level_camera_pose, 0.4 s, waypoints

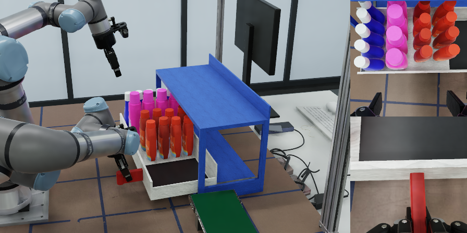R -169 939 1459, 30 95 8, 27 -1 -96, 18. L -220 633 1710, 27 96 8, 28 0 -96, 87. Camera 1005, 0 43 90, 100 0 0
R458735615530595508527499404018 L445658677527596508528500404087

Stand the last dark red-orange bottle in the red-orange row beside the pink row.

R482734622531595509527500404000 L445658677527596508529500404088
